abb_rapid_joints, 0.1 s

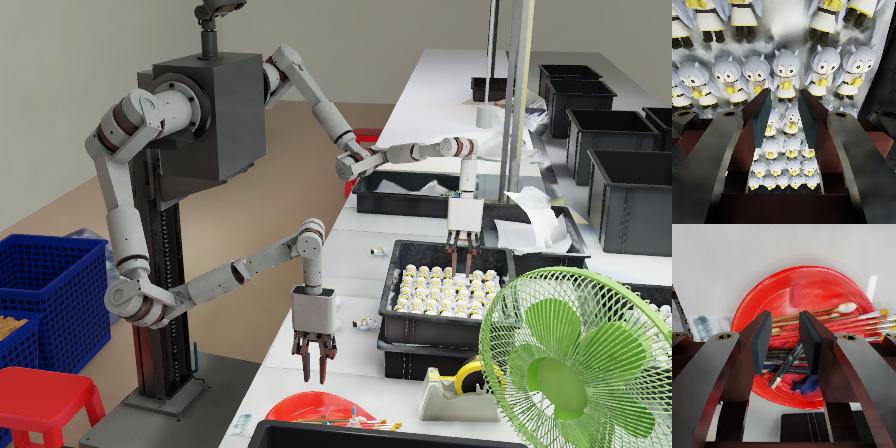R joints 131 -55 -109 -89 45 118 -80, 446 -435 105, 0 0 -100, 99 11 0, 25. L joints -135 -106 119 -60 -20 98 -132, 643 85 150, 2 -22 -98, 99 11 0, 26. Camera 941 -1679 923, -32 88 -34, 94 34 0
T_ROB_R: MoveAbsJ [130.9,-55.0,-108.9,-88.8,44.7,117.6,-79.7], vmax, fine, tool0;
T_ROB_R: g_MoveTo 24.9;
T_ROB_L: MoveAbsJ [-135.5,-105.7,118.6,-59.6,-20.3,97.8,-132.3], vmax, fine, tool0;
T_ROB_L: g_MoveTo 26.1;

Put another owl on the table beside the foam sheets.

T_ROB_R: g_MoveTo 25.6;
T_ROB_L: MoveAbsJ [-135.4,-105.7,118.8,-59.1,-20.3,97.0,-132.1], vmax, fine, tool0;
T_ROB_L: g_MoveTo 25.1;
